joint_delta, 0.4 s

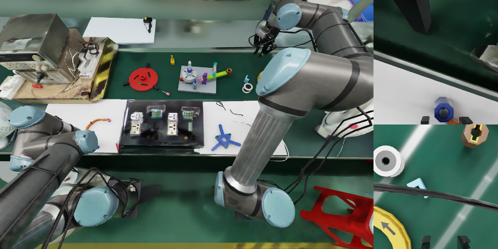R joints 73 -49 59 -99 -90 37, 769 -411 153, 0 0 -100, 81 58 0, 30. L joints 101 -106 145 -129 -90 -7, 255 490 59, 0 -1 -100, -32 95 -1, 33. Camera 76 1 753, 38 0 -93, 1 -100 0

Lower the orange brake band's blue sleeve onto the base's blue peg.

R500500500500500500499 L497503522474500498501
